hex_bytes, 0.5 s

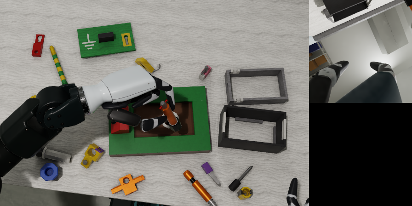R 279 780 120, -17 15 97, -90 -43 -9, 38, tips -6 63 201, 0 116 198, -12 80 139, -35 88 135, -57 99 133. L 28 799 260, 71 50 -50, 63 -14 76, 16, tips -15 90 186, -7 160 172, 5 111 123, 28 117 119, 51 127 115. Camera 1006, 0 94 33, 100 0 0

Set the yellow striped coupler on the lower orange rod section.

8008008008008008008898008008008008008008008008008008008008008008009D08FE86F832A7371BFFF800800800800800800800800800800800800800800800
